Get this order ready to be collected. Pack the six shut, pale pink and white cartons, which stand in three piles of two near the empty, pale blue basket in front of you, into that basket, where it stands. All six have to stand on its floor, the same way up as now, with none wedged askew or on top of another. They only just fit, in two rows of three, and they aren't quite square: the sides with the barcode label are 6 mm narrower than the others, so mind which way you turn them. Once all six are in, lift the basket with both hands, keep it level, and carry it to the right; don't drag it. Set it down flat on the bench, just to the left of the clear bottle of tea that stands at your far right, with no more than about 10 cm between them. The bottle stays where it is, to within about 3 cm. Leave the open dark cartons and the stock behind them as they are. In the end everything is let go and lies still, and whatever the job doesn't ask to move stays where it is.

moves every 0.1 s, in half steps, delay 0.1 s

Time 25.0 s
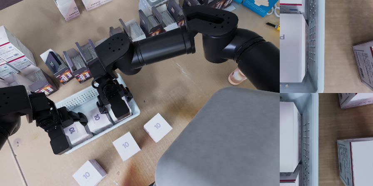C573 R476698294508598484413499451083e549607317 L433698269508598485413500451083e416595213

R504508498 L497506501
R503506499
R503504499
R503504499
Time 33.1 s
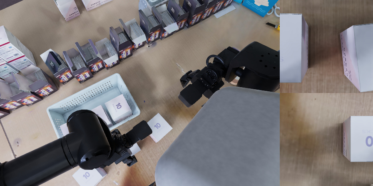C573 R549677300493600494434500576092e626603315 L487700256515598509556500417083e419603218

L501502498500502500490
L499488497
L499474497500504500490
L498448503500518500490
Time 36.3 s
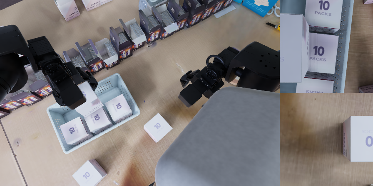C573 R549677300493600494434500575092e626603315 L447666297510598485417500444083e424578233

L490504513500508500490
L493502512500506500490
L494502510500506500490
L494502510
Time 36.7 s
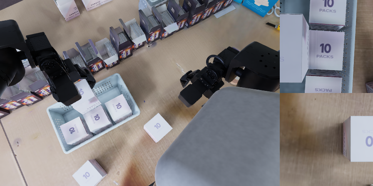C573 R549677300493600494434500575092e626603315 L445667299509598485414500448083e426579237

L494504510500504500490
L495502509500506500490
L497502505
hold
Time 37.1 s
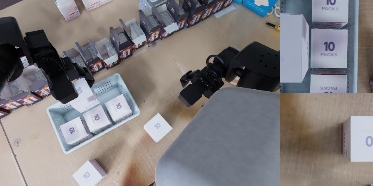C573 R549677300493600494434500575092e626603315 L444667300509598485413500451083e427580239

hold
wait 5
L502514501501500503490
L501530503
L504552498
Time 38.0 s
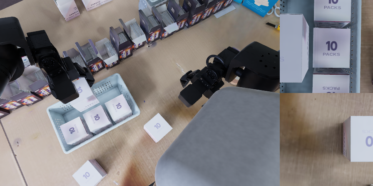C573 R549677300493600494434500575092e626603315 L444670301508599485413499451083e428582239

L502568497
L503568495
L505566496
L505562496
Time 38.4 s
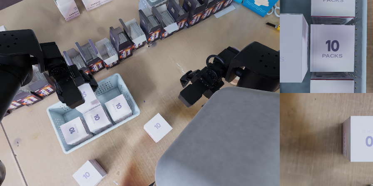C573 R549677300493600494434500575092e626603315 L444683300508599485413499451083e429588241

L503556495e503538499
L502544497e503534499
L504528498
L503522499
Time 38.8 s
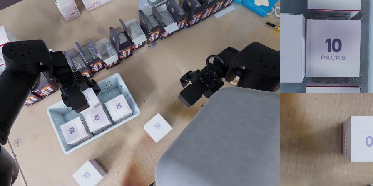C573 R549677300493600494434500575092e626603315 L445693300508599485413499451083e430594242

L502522501
L501520498
L501516498
L500512500
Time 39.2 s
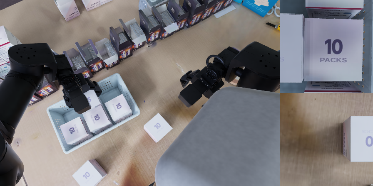C573 R549677300493600494434500575092e626603315 L445696300508599485413499451083e431596242

L500512500
L500512500
L501512498
L501510498
